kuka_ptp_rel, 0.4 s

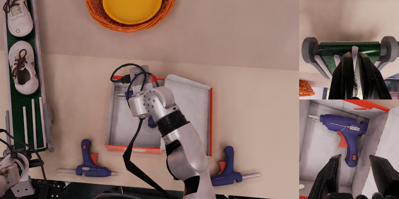R joints -88 -5 37 57 96 72 -57, 363 15 129, 35 -1 -94, 32 -94 12, 36. L joints -48 114 -93 -26 63 -2 -18, 182 323 81, 43 15 -89, -32 95 0, 6. Camera 78 -32 1002, 32 5 -95, 14 -99 0

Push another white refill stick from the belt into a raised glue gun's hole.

R: PTP_REL {A1 5.68, A2 3.93, A3 -2.67, A4 -0.06, A5 0.78, A6 -11.08, A7 -11.99}
R: GRIP(35.1)
L: PTP_REL {A1 0.34, A2 -0.02, A3 -0.59, A4 -0.70, A5 0.10, A6 1.65, A7 -0.47}
L: GRIP(16.5)
